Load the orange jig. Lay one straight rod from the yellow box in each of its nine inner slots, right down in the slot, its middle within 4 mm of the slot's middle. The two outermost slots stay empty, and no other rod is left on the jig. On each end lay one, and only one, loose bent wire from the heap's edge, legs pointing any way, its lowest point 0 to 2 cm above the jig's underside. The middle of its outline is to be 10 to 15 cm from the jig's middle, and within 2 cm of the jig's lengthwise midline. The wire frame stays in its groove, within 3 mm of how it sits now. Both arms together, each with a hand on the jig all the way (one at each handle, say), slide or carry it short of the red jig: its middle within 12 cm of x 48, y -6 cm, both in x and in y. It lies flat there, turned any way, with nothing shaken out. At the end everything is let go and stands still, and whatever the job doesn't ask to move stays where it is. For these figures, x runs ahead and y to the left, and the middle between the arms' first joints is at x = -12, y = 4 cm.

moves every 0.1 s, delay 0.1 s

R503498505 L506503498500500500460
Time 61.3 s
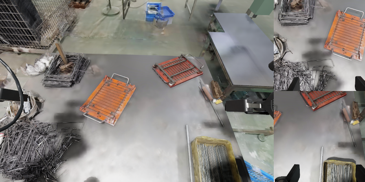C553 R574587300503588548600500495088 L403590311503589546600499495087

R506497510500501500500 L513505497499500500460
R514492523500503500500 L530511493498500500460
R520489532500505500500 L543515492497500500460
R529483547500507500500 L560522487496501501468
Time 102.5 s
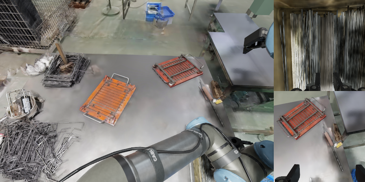C553 R598572342512588546597500475088 L591683273500600503600500490024

hold
hold
L500506499500501499506
L501512499500501499506
L502517498500500498506
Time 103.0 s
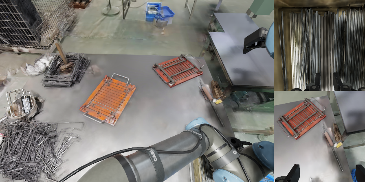C553 R598572342512588546597500475088 L591684273501600503599499490029

L502519497
L501515497
L501510498
L500504499
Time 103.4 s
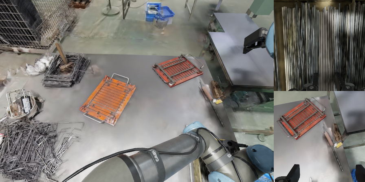C553 R598572342512588546597500475088 L592690273502600503600498490029

L500503499
L500502499
L501502499
hold
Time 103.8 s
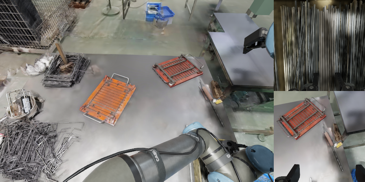C553 R598572342512588546597500475088 L591690273502600503600498490029

hold
hold
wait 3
L498500500500500499493
L497500500500500499493
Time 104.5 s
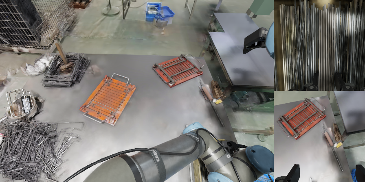C553 R598572342512588546597500475088 L592691272502600503600498490029

L495499500500500499487
L495499501499501500493
L494500500499501500494
L498499501
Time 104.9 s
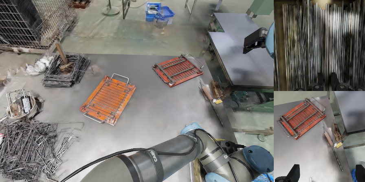C553 R598572342512588546597500475088 L591691272503600503599497490016

L498499501
hold
hold
hold
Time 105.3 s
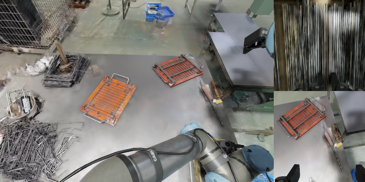C553 R598572342512588546597500475088 L590691272503600502599497489016

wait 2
L499499501500500500483
L499499501500500500483
L499499501500500500484
L499499501
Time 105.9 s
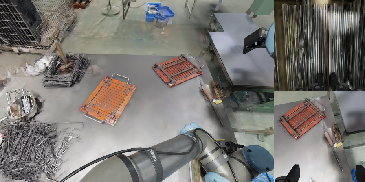C553 R598572342512588546597500475088 L590691272503600502599497489015

hold
hold
L499500500500500500488
L499500500500500500488
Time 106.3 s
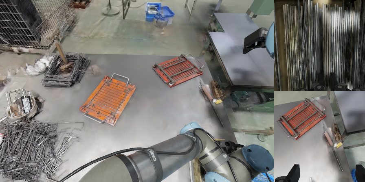C553 R598572342512588546597500475088 L590691272503600502599497489011

L500500500500500500488
L500500500500500500490
L500500500500500500490
L500500500500500500490
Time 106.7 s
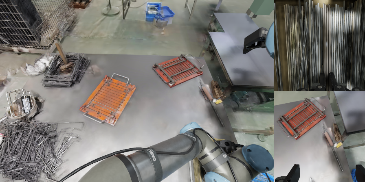C553 R598572342512588546597500475088 L590690272503600502599497490010

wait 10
L501499500
L501498500
L501496500
L501493500
L501492500
L501491500
L496494501
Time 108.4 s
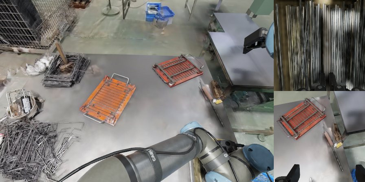C553 R598572342512588546597500475088 L590689272503600502599497490010

L490495503501500501490
L482498504501500503490
L478499504501500504490
L483502502
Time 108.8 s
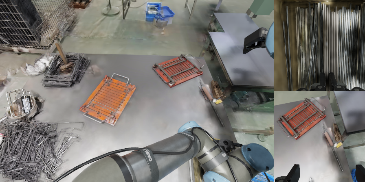C553 R598572342512588546597500475088 L584688273500600503599500490009

L491503501
L499503501
L500502501
L501501501501500500514
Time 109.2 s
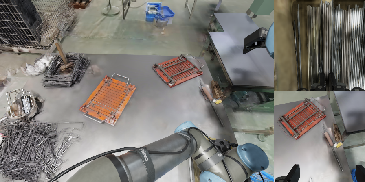C553 R598572342512588546597500475088 L582689273499600503599501490009

L500501501501499500506
L500501500500500500506
L500502499
hold
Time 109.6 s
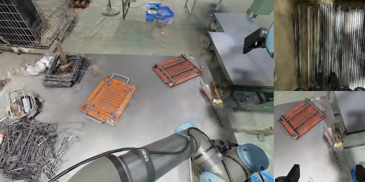C553 R598572342512588546597500475088 L582689273499600503599501489015

hold
hold
hold
L500500500500500500484
L500500500500500500484
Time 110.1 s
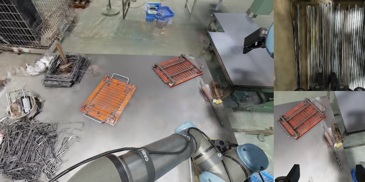C553 R598572342512588546597500475088 L582689273499600503599501490015

L500500500500500500485
L500500500500500500490
L500500500500500500490
L500500500500500500490
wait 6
L500499500
L500497500
L500494500
L500491500
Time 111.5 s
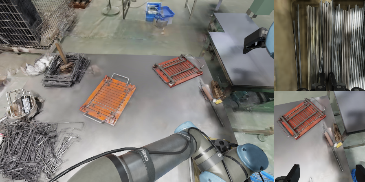C553 R598572342512588546597500475088 L582689273499600503599502490009

L501486501
L501483501
L501484501
L501486500
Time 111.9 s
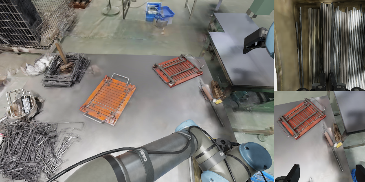C553 R598572342512588546597500475088 L582685273499600503599502490009

L501492500
L501494500
L501497500
L501497500
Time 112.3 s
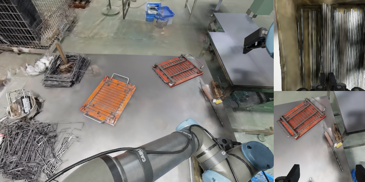C553 R598572342512588546597500475088 L582684273499600503599502490009

L501497500
L501497500
L501497500
L501498500
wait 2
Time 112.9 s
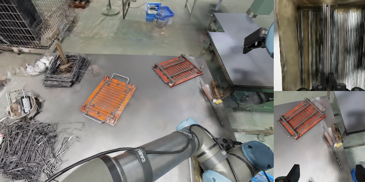C553 R598572342512588546597500475088 L582683273499600503599501490009

hold
L500493500
L500486500
L500467500
L500454500
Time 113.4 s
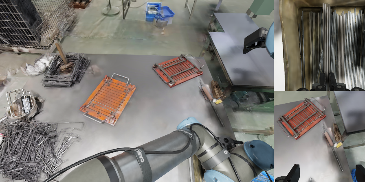C553 R598572342512588546597500475088 L582678273499600503599501490009

L495446504500498500490
L490449508500497500490
L472467522500492500490
L458482532500488500490
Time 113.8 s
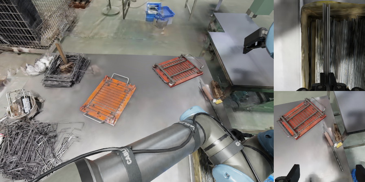C553 R598572342512588546597500475088 L579660276499600503600501493009

L441498542500484500490
L437502545500483499490
L433506548500482499490
L434506549499481499490
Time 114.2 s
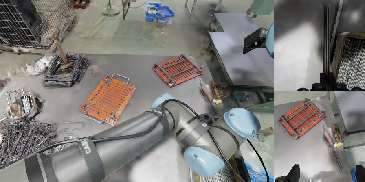C553 R598572342512588546597500475088 L556660291499600503599500514009

L434506548499481500490
L434505548499481500490
L433506548500481500490
L433506549500481499490
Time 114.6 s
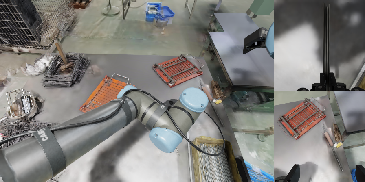C553 R598572342512588546597500475088 L532661308499600502593501537009

L433506548500481499490
L434505548499482499490
L434506548499482500490
L433506548499482500490
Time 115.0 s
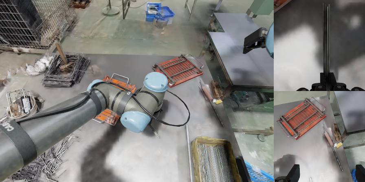C553 R598572342512588546597500475088 L507663325499600501582500558009

L433506547500481500490
L433506548500481499490
L434506548500481499490
L434507548499482499490
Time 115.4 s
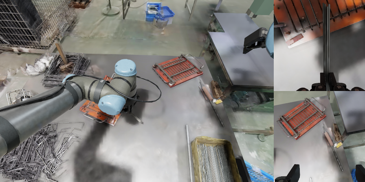C553 R598572342512588546597500475088 L483665342500600501566500575009

L434507548499482500490
L434509547499482500490
L445521540499484500490
L455533533499487499490
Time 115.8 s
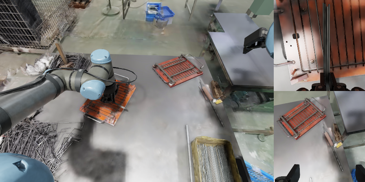C553 R598572342512588546597500475088 L459668358500600500547500588009

L474542519500492499490
L485542510500496500490
L496532501
L498523500
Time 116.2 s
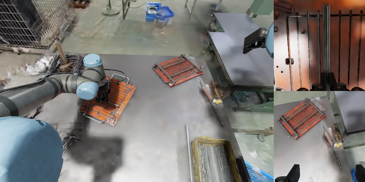C553 R598572342512588546597500475088 L452682363500600500541500591009

L499511499
L499506499
L499502499
L499502499
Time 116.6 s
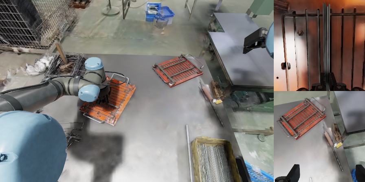C553 R598572342512588546597500475088 L452684363500600500541500591009

L499502499
L499502499
L500502499
L500502499
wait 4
L503502504
L507504508
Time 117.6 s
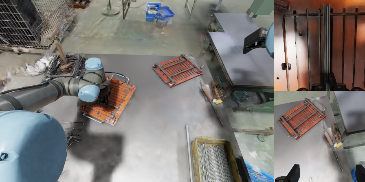C553 R598572342512588546597500475088 L452684363500600500541500591009

L507506509
L505506505
L501504502
L501501501
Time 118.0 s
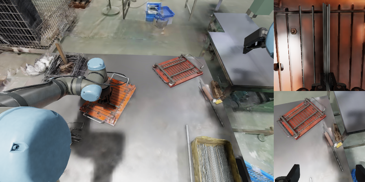C553 R598572342512588546597500475088 L454686365500600500541500591009

L500500501
L501501501
hold
hold
hold
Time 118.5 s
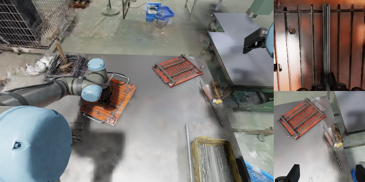C553 R598572342512588546597500475088 L454687365500600500541500591009

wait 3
L500500500500500499514
hold
hold
L499501500500500500495
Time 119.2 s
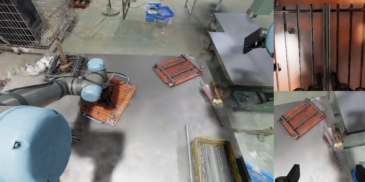C553 R598572342512588546597500475088 L454687365501600500541500591020

L499501500500500500476
L499500500500500500477
L499500499500500500488
L500500499500500500493
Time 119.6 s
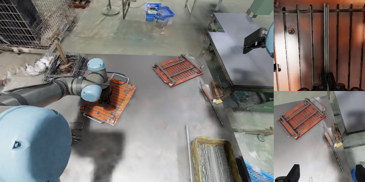C553 R598572342512588546597500475088 L454687365500600500541500591007

L500498499500500500493
L500496500500500500493
L500495500
L500494502
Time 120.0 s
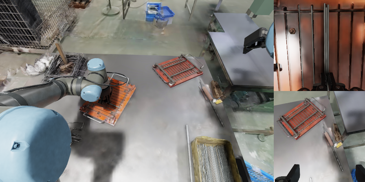C553 R598572342512588546597500475088 L454687365500600500541500591007

L501495506
L502495510
L502497508
L502499504
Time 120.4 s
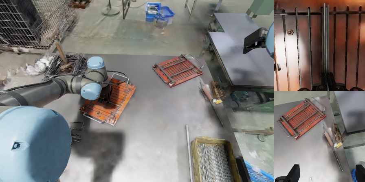C553 R598572342512588546597500475088 L454685367500600500541500591007

hold
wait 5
L501501505
L502501509
L502503508
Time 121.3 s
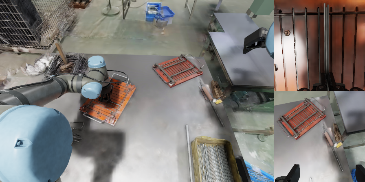C553 R598572342512588546597500475088 L454685368500600500541500591003

L501504504
L500504501
L500503500
L500502500
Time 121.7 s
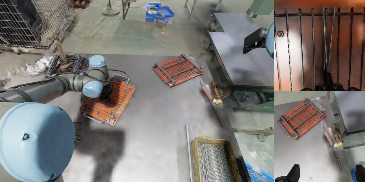C553 R598572342512588546597500475088 L455686370500600500541500591000

L500503500
L500502499
L500502499
L500502499
L500502499
L500502499
L500502499
L500502499
L500502499
L500502499
L500502499
L500501499
L500500499
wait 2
L500500499499500500518
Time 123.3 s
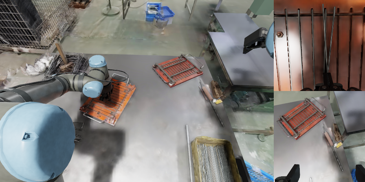C553 R598572342512588546597500475088 L455686370500600500541500591000

L500500499499500500518
L500501499500500500517
L500501500500500500505
hold
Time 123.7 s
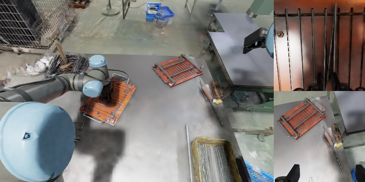C553 R598572342512588546597500475088 L455687370500600500541500591018

hold
hold
hold
hold
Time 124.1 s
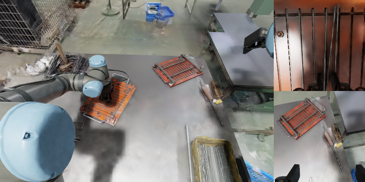C553 R598572342512588546597500475088 L455687370500600500541500591018

hold
hold
L500501500
L500502500
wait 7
L500501499
L500502499
L500502499
hold
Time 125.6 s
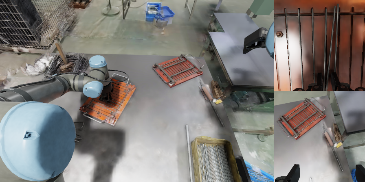C553 R598572342512588546597500475088 L455687370500600500541500591017

hold
L500502499500499500482
L500502499500500500482
L500502499500500500483
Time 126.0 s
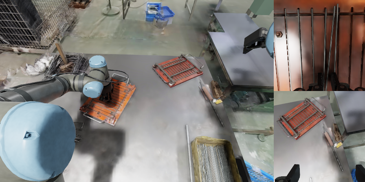C553 R598572342512588546597500475088 L455687370500600500541499591010

L500501498
L500496499
L500493499
L500492500
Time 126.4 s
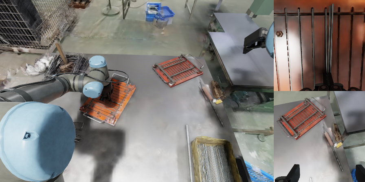C553 R598572342512588546597500475088 L455687370500600500541500591001

L501492502
L503493507
L504495509
L503496509
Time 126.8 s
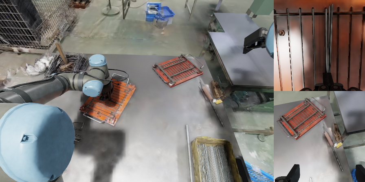C553 R598572342512588546597500475088 L455685371500600500541500591001

L501499504
L500499501
L500499501
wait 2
L501500506
L502502511
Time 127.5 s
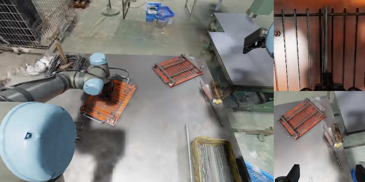C553 R598572342512588546597500475088 L456684372500600500541500591001

L502505509
L501507504
L500505501
L500504500
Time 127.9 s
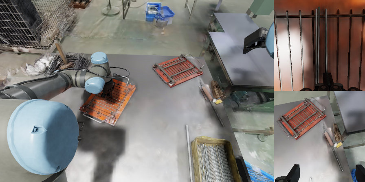C553 R598572342512588546597500475088 L456686375500600500541500591001

L500502500
L500502500
L500502499
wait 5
L500501500
L500502500
L500502500
hold
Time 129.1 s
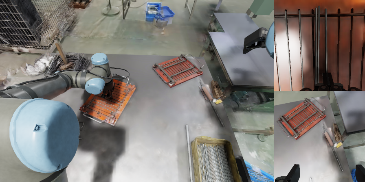C553 R598572342512588546597500475088 L456687375500600500541500591001

hold
hold
L500501500500500501514
L500502500
hold
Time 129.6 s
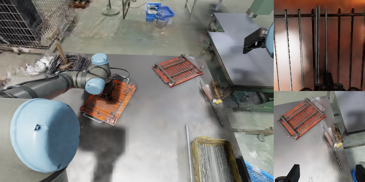C553 R598572342512588546597500475088 L456687375500600500541500591007

L500501501500500500491
L500501500500500500490
L500501500500500500490
L500500500500500499495
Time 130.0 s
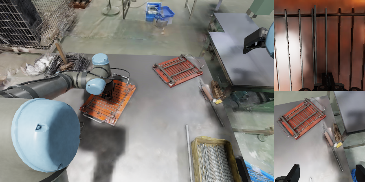C553 R598572342512588546597500475088 L457687375500600500541500591004

L500499500500500500495
L499498500500500500495
hold
L500496500
